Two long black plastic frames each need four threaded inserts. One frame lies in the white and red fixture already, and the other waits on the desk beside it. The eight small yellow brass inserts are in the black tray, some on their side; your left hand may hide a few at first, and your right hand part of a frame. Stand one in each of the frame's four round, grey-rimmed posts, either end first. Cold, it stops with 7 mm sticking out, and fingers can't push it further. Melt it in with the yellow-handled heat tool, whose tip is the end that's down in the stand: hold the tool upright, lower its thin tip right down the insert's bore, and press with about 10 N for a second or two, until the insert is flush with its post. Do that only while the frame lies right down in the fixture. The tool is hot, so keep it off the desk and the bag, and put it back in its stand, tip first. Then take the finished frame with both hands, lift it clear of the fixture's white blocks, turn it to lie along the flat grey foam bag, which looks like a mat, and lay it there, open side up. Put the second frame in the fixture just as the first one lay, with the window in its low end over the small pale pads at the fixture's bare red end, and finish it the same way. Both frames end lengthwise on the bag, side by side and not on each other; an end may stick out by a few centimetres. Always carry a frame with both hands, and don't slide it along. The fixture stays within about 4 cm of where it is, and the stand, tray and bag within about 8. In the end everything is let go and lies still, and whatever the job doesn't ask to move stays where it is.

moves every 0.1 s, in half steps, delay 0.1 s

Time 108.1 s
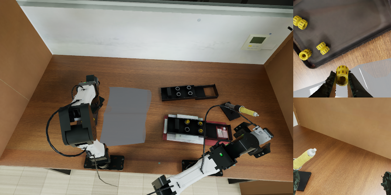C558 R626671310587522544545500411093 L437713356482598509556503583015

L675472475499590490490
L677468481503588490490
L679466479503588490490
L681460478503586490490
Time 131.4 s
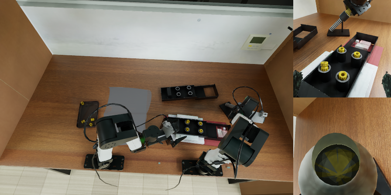C558 R643705356563561548490568427026 L549701325593512536536500407093

R504498496
R504498496
R504498496
R504498496
R504498498
R512468499504502494490
R522440501505502490490
R524434493505502490490
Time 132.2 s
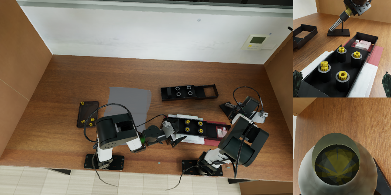C558 R644704356562562548490567426026 L549701325593512536536500407093

R519434487505502490490
R515432483507502490490
R513434481506500492490
R513434479508498492490
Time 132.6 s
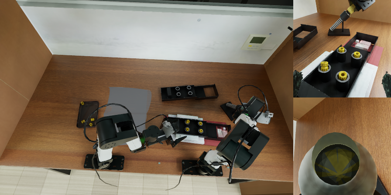C558 R647699351564562545489566425026 L549701325593512536536500407093

R511434481508498492490
R511436481508498492490
R509436481508496494490
R509434481508496494490
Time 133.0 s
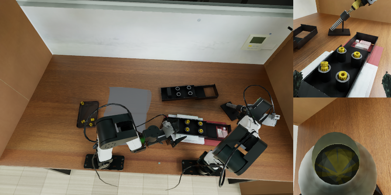C558 R649694346565561545489566426026 L549701325593512536536500407093

R509432480506496494490
R507434482506494494490
R507434480508492494490
R507432476508492494490
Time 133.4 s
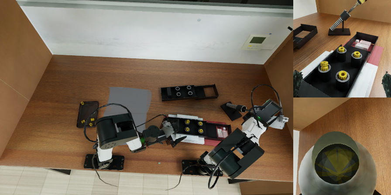C558 R653688340566561543488566426026 L549701325593512536536500407093

R503432474506490496490
R495448474504488500490
R491464472502486502490
R485476489502486502490
